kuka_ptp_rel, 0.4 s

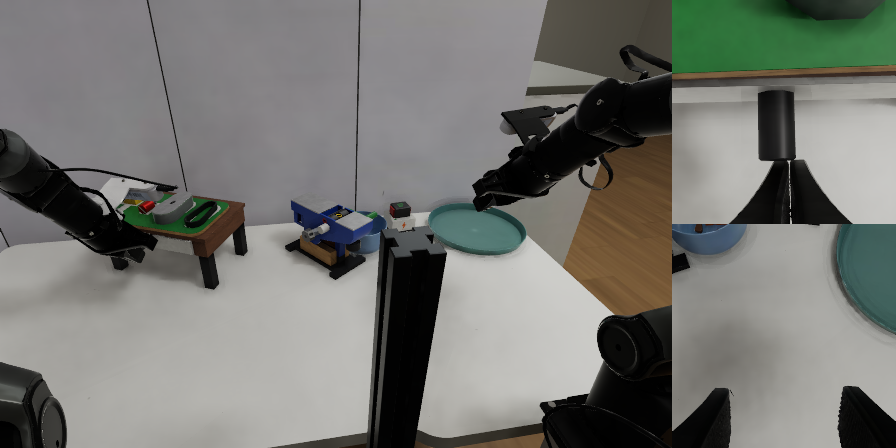R joints -2 62 -36 19 29 -29, 290 -281 215, 63 15 -77, 23 -97 0, 45. L joints 13 112 -61 -44 28 74, 424 314 92, 45 -26 -85, -45 -89 4, 0. Camera -224 70 498, 85 -16 -50, -18 -98 0

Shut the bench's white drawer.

R: GRIP(46.0)
L: PTP_REL {A1 0.00, A2 0.05, A3 0.08, A4 -0.22, A5 -0.22, A6 0.10}
